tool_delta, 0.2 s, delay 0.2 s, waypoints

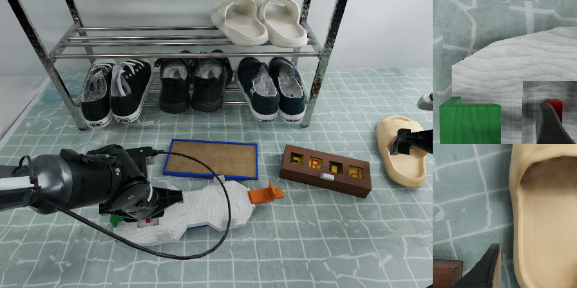R 451 447 399, 10 89 44, 97 0 -23, 94. L -136 480 274, -4 95 32, 99 -1 17, 22. Camera 527, 0 72 69, 100 0 0

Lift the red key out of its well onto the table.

R478489460507500492502 L498495502501499499499
